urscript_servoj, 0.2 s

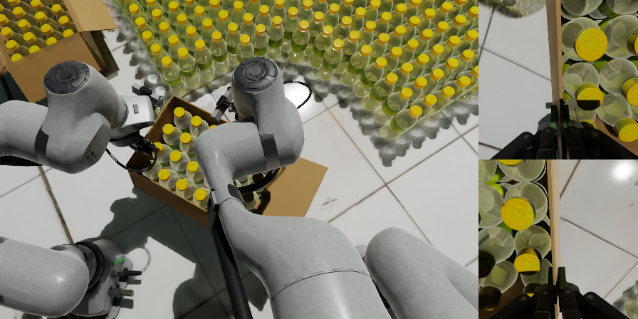R joints -34 -40 77 -141 41 120 -46, 324 -84 178, 3 -8 -100, 88 -46 6, 8. L joints -13 -31 -14 -163 -10 132 12, 301 240 176, -2 0 -100, -46 -89 1, 9. Camera 57 -47 925, 28 3 -96, 2 -100 -3
servoj([-0.5988, -0.7066, 1.3451, -2.4539, 0.7154, 2.0979, -0.8068]) # right
rq_move(232) # right
servoj([-0.2222, -0.5342, -0.2421, -2.8430, -0.1724, 2.2990, 0.2022]) # left
rq_move(230) # left

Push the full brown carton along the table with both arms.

servoj([-0.6331, -0.6733, 1.3682, -2.3846, 0.7251, 2.0696, -0.7867]) # right
rq_move(255) # right
servoj([-0.1873, -0.5464, -0.2049, -2.8338, -0.1414, 2.2841, 0.2474]) # left
rq_move(255) # left
